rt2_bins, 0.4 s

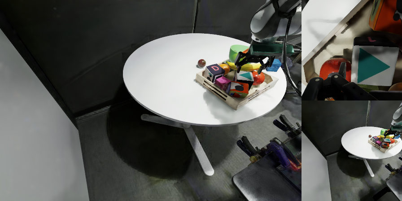R 508 -113 105, -2 0 -100, 63 78 -1, 88. Camera 148 550 571, 65 -25 -71, -43 -90 -8

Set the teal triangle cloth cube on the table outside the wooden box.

0 128 128 128 128 128 128 0
